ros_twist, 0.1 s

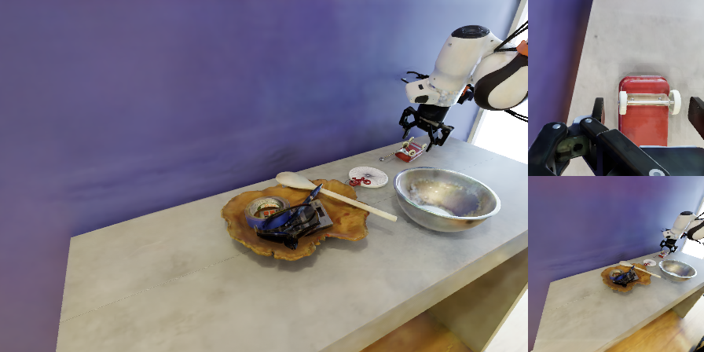R 633 -68 38, 27 -17 -95, -96 -17 -24, 75. Camera 166 753 424, 74 -42 -52, -51 -86 -3

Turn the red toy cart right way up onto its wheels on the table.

twist: {linear: {x: 0.000, y: 0.000, z: 0.000}, angular: {x: 0.00, y: 0.00, z: 0.00}}
gripper: {position: 0.071}
